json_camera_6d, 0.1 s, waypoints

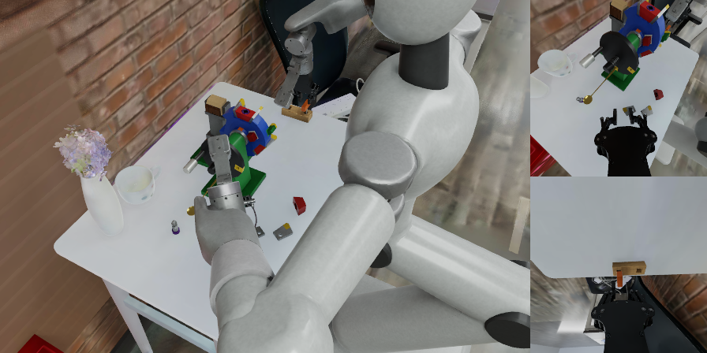R 124 -245 1443, 11 49 86, -89 -33 31, 25. L -75 64 1075, -4 3 100, 97 -22 5, 27. Camera 983, 0 -68 -73
{"right": {"position": [0.124, -0.245, 1.443], "rotation": [-0.441, 0.803, -0.402, -0.890, -0.334, 0.309], "gripper": 0.025}, "left": {"position": [-0.075, 0.064, 1.075], "rotation": [-0.226, -0.974, 0.020, 0.973, -0.225, 0.050], "gripper": 0.027}}

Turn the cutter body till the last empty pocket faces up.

{"right": {"position": [0.122, -0.245, 1.437], "rotation": [-0.441, 0.788, -0.429, -0.893, -0.336, 0.301], "gripper": 0.025}, "left": {"position": [-0.073, 0.066, 1.081], "rotation": [-0.252, -0.967, 0.026, 0.968, -0.252, 0.020], "gripper": 0.019}}
